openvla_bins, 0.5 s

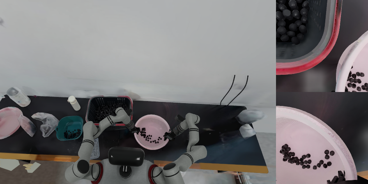R 220 379 1298, -46 62 64, 81 59 1, 6. L -10 333 1320, 31 59 74, 95 -25 -20, 6. Camera 1434, 2 -54 -84

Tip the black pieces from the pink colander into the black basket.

125 114 114 128 127 126 0 124 115 113 128 127 126 0
